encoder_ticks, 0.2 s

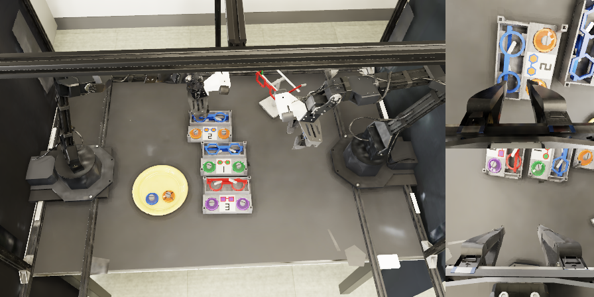R joints 7 -27 32 0 67 0, -31 -192 228, -5 35 -94, 99 10 -1, 51. L joints 25 14 12 -4 50 24, 182 58 87, 4 -24 -97, -100 -7 -3, 28. Camera -628 38 1175, 52 -3 -86, -5 -100 0
2124,1740,2407,2051,2811,2052,51,2329,2210,2189,1998,2615,2323,28

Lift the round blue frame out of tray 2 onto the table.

2124,1740,2407,2051,2811,2052,51,2343,2261,2111,1986,2675,2386,29
